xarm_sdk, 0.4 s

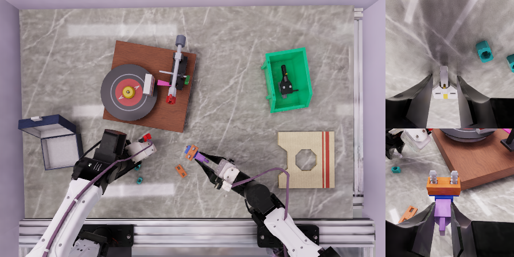R 270 -17 98, 51 85 -12, 86 -52 -2, 20. L 248 248 19, 4 -7 -100, -86 -52 1, 34. Camera 359 1 856, 0 1 -100, 0 -100 -1
right.set_servo_cartesian([270.0, -17.0, 97.8, -172.4, -83.0, 51.4])
right.set_gripper_position(199)
left.set_servo_cartesian([247.9, 248.2, 19.4, 179.6, -4.6, -58.9])
left.set_gripper_position(332)

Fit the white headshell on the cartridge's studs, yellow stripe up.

right.set_servo_cartesian([270.1, -17.0, 97.8, -172.5, -83.1, 51.4])
right.set_gripper_position(0)
left.set_servo_cartesian([248.4, 248.0, 19.4, 179.7, -4.7, -58.8])
left.set_gripper_position(0)
